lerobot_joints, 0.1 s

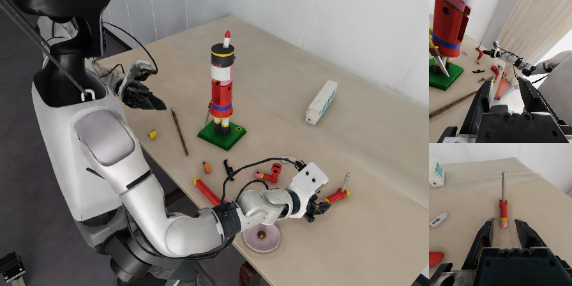R joints -17 -43 -1 15 44 21 -3, 383 -313 32, 89 -9 -44, -10 -99 -1, 37. L joints -60 97 -114 -37 -86 -38 -39, 171 62 144, 30 -95 -2, -80 -26 54, 42. Camera -66 -547 624, 40 61 -69, 83 -56 0
{"right_j1.pos": -16.8, "right_j2.pos": -43.2, "right_j3.pos": -1.1, "right_j4.pos": 14.8, "right_j5.pos": 44.0, "right_j6.pos": 20.7, "right_j7.pos": -3.1, "right_grip.pos": 46, "left_j1.pos": -60.3, "left_j2.pos": 97.4, "left_j3.pos": -114.4, "left_j4.pos": -37.4, "left_j5.pos": -86.4, "left_j6.pos": -38.1, "left_j7.pos": -38.9, "left_grip.pos": 52}

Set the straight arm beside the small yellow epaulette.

{"right_j1.pos": -16.8, "right_j2.pos": -43.2, "right_j3.pos": -1.1, "right_j4.pos": 14.8, "right_j5.pos": 44.0, "right_j6.pos": 20.7, "right_j7.pos": -3.1, "right_grip.pos": 46, "left_j1.pos": -60.6, "left_j2.pos": 96.3, "left_j3.pos": -113.9, "left_j4.pos": -39.0, "left_j5.pos": -90.2, "left_j6.pos": -37.4, "left_j7.pos": -40.7, "left_grip.pos": 52}
